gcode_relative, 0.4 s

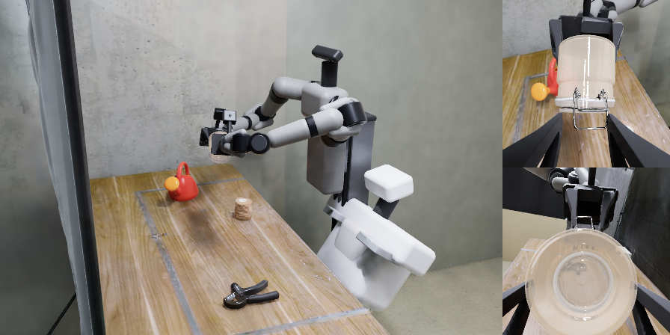R 418 -5 296, 17 98 7, 97 -18 19, 79. L 440 117 321, -15 -93 -35, -97 20 -13, 37. Camera 942 1686 845, -34 -88 -34, -93 36 0

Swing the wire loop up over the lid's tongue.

T1 G91 G1 X0.6 Y-0.5 Z-0.7 A0.0 B0.1 C-0.1 S38.6
T2 G91 G1 X0.3 Y2.5 Z4.0 A0.0 B-0.1 C-0.2 S36.3
